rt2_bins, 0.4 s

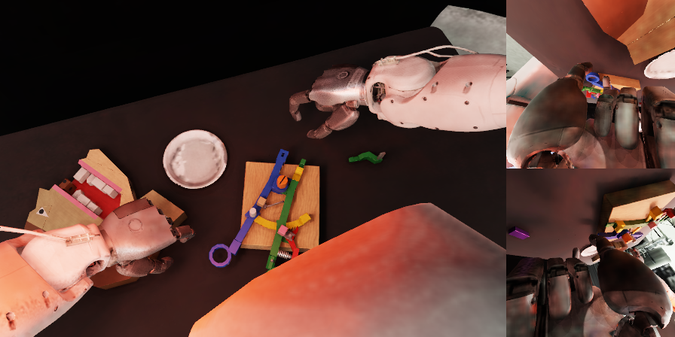R 501 -179 78, -4 38 -93, -98 -21 -5, 32, tips -54 -72 198, -50 -113 198, -28 -77 96, -8 -81 89, 9 -88 81. L 357 144 85, -2 -19 -98, 56 -82 15, 32, tips -54 72 195, -52 113 195, -29 79 95, -10 81 92, 9 87 82. Camera 186 62 801, 34 -14 -93, -37 -93 0

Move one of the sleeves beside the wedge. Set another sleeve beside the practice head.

0 181 95 111 144 140 48 161 128 128 128 128 128 128 128 128 128 128 128 128 128 128 128 132 195 125 106 143 210 167 128 128 128 128 128 128 128 128 128 128 128 128 128 128 128
